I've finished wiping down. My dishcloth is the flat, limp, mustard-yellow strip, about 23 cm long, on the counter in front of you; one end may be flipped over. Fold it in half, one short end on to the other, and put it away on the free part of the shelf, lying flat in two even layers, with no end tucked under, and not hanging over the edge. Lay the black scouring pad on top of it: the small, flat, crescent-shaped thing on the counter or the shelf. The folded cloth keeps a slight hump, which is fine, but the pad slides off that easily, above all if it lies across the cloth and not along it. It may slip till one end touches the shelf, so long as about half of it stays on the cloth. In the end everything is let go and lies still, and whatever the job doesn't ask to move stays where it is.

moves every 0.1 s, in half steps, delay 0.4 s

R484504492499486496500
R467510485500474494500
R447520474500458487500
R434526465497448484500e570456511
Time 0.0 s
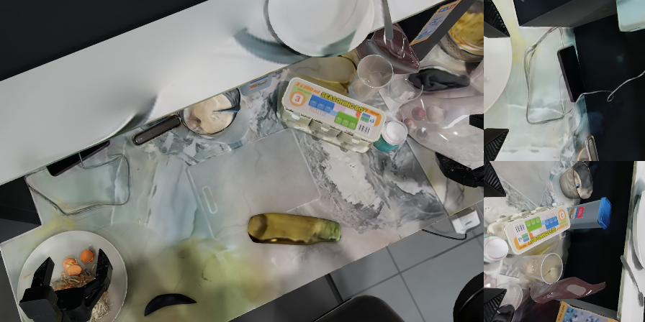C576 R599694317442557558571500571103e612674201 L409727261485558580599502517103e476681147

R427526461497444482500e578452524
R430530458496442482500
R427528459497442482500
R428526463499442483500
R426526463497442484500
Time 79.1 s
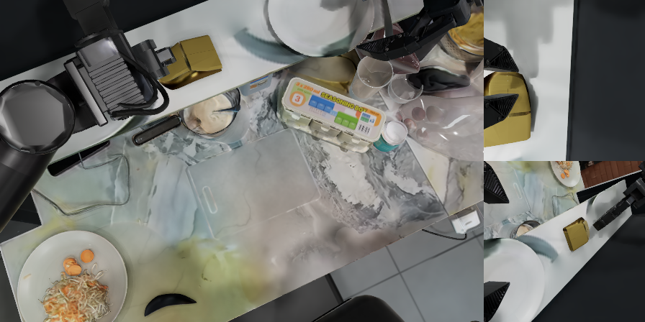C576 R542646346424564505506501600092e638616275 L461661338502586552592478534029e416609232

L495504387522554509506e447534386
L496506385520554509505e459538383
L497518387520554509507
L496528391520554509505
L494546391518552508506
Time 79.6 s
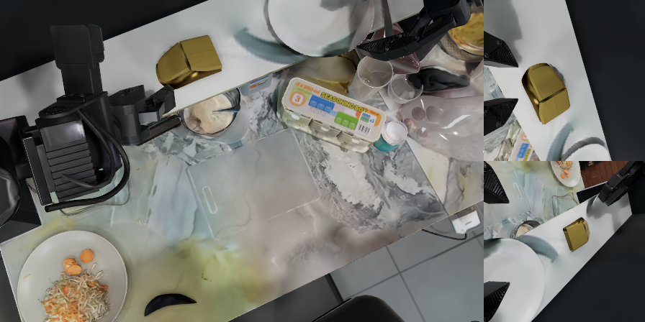C576 R542646346424564505506501600092e638616275 L464654318521577561598483487040e405609213

L491556394516548508500
L492572396508536503500
L491584400498524499500
L492594409496520499500
L492596415496518499500
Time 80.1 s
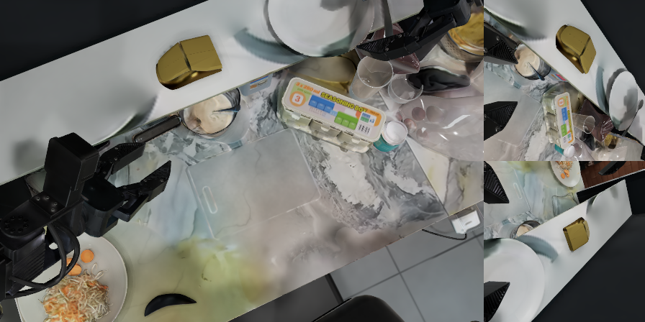C576 R542646346424564505506501600092e638616275 L464660292546567558579499439048e399616183

L492602417495518496500
L490602423495518496500
L487606426494516498500
L488604429496516499500
L490604427497516497505
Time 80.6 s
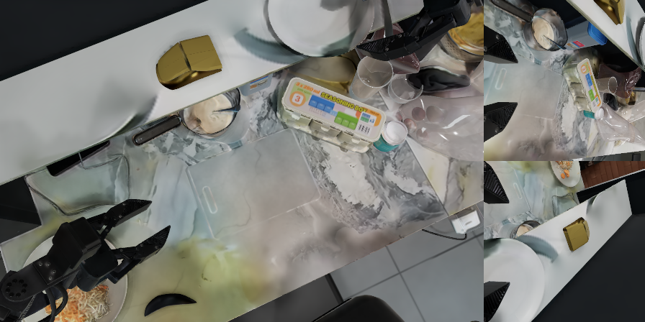C576 R542646346424564505506501600092e638616275 L463677272557566549563502423050e402617161

L489604427497518497505
L490604427497518497505
L490604429496518499500
L492604430496518499500
L491602432496518499500
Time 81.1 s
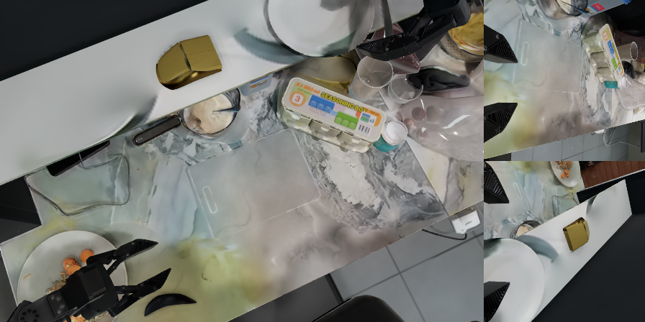C576 R542646346424564505506501600092e638616275 L460704253566565537547502412052e404619157

L491592438498516499500
L493582445498514499500
L496560461498510499500e506542515
L498542474498508499500e506534506
L502522482
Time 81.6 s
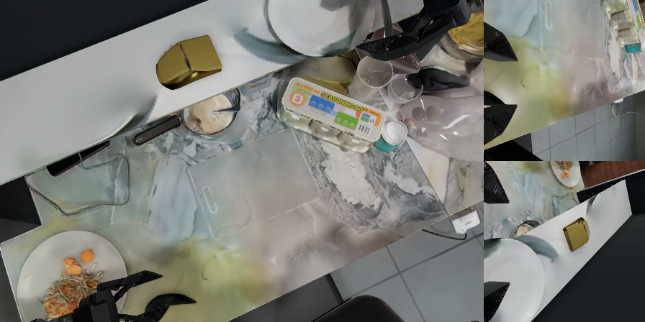C576 R542646346424564505506501600092e638616275 L458726238572565525533501405055e403626162

L502510488
hold
hold
hold
hold
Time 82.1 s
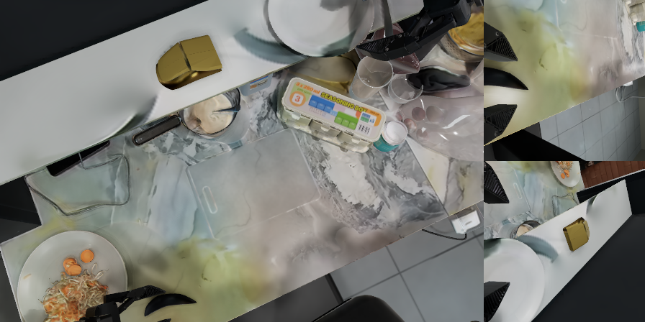C576 R542646346424564505506501600092e638616275 L457740229574565518524500403055e404634166

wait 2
L499518502
L499534502
L501538498
L501522496
L501518498
L500520500
L503520499
